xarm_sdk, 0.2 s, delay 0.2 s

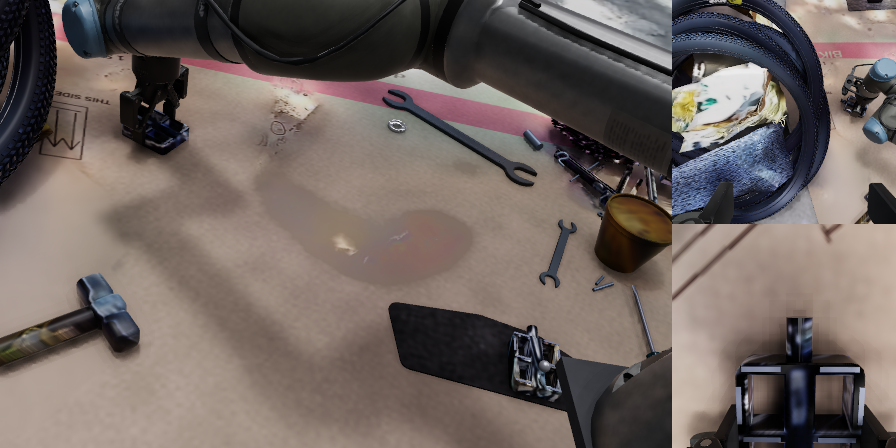R 707 141 16, 1 0 -100, 90 -43 0, 75. L 368 441 749, 48 -1 -88, -1 -100 0, 87. Camera -237 -61 708, 75 -11 -66, 3 -98 20
right.set_servo_cartesian([707.0, 141.3, 16.3, 179.8, -0.3, 64.6])
right.set_gripper_position(727)
left.set_servo_cartesian([368.0, 440.6, 748.6, 180.0, -28.4, -0.7])
left.set_gripper_position(847)

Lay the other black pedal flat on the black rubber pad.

right.set_servo_cartesian([706.4, 141.0, 26.7, 179.8, -0.3, 64.6])
right.set_gripper_position(335)
left.set_gripper_position(848)
